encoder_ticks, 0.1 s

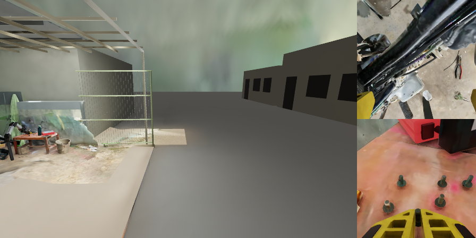R joints -48 139 92 -23 65 67, 215 -767 29, -57 -72 -40, -79 62 1, 5. L joints 14 78 97 -84 6 10, 273 359 305, 43 0 -90, 3 -100 1, 94. Camera -4521 732 1173, 48 -85 -22, -87 -49 0
1508,3628,3100,1786,2783,2811,5,2203,2933,3149,1092,2111,2167,94

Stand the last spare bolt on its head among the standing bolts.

1500,3648,3068,1910,2857,2755,0,2203,2933,3149,1092,2111,2167,94
